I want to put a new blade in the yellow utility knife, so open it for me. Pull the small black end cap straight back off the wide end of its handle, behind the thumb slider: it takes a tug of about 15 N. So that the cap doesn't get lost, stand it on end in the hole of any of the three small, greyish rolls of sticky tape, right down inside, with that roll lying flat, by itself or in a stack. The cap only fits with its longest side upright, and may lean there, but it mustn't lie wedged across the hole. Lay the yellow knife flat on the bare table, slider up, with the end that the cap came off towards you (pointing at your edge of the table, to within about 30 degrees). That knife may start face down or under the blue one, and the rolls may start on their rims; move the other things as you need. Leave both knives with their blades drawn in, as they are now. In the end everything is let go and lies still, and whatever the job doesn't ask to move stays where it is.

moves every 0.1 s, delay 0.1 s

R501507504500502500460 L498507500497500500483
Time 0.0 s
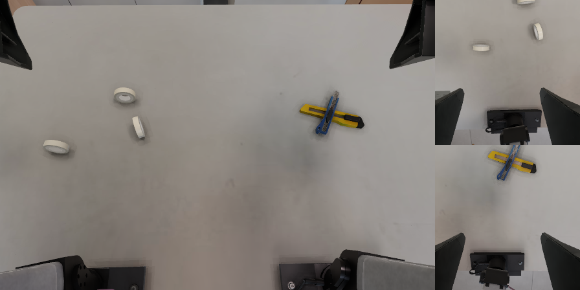C567 R562567312498588547600502501087 L427568309501588548600497502087

R502514508501503500460 L497515501494501500483
R503524514502506499471 L495528502490502501490
R503529515504508499492 L492536503486503501500
R503527512504509499500 L491536504487503502500
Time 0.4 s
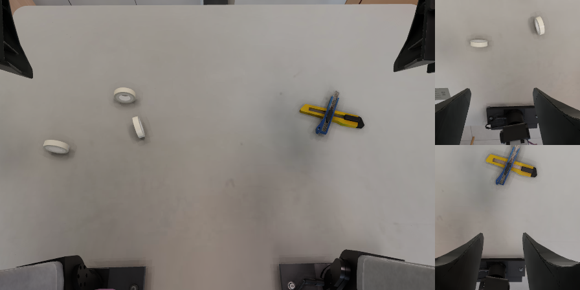C567 R563575317498589546600503499043 L426574309502591541600497501071

R503525511505510499500 L490536505487503502500
R504525514505511498500 L489536504487503502500
R503525514505511498500 L488536504487503502500
R504527514504511498500 L487537504486503503500
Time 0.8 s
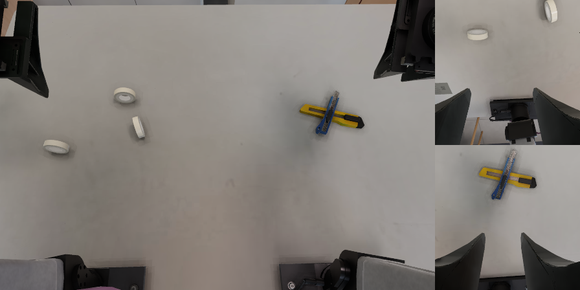C567 R564588323503587549600502491041 L425586310503597525600497499071

R505528515505511498500 L487538503486503503500
R505528515504511498500 L487537503486503503500
R505530516503511499500 L487538503486503502500
R505533518503512499500 L487539504486503502500
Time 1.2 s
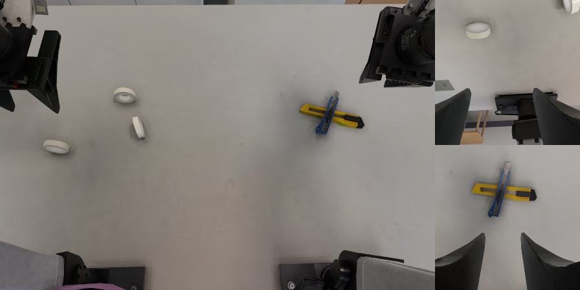C567 R566598328509585552598501482041 L422599311502600507600498496071

R505536518502512499500 L487538503486502502500
R504538516501512499500 L487538502486502502500
R505536518502512498500 L486538502486503503500
R505535517502511498500 L486537502486503503500
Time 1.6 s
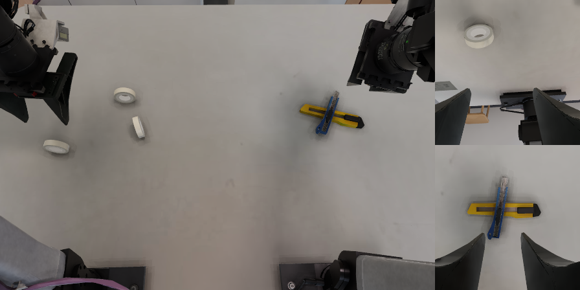C567 R567611335515583554596501472041 L419612312501600490600498494071

R505533516502511499500 L487534502487502502500
R505528513501510499500 L489528503490502502500
R504523512501509499500 L490521505493502502500
R503518510502507499500 L490515506496502502500
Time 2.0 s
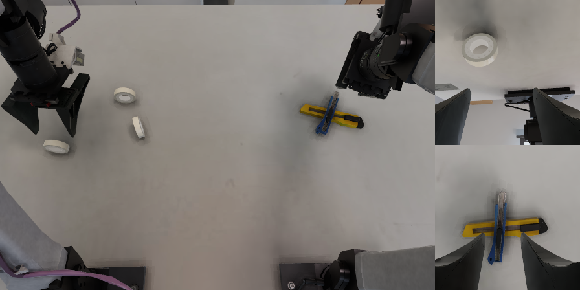C567 R569622340520582553593500464041 L417623311500597474600498492071

R503515509502506499500 L491511508498501502500
R502511507501505499500 L491507509499501502500
R502509506501505499500 L492504510
R501508506502504498500 L493503509
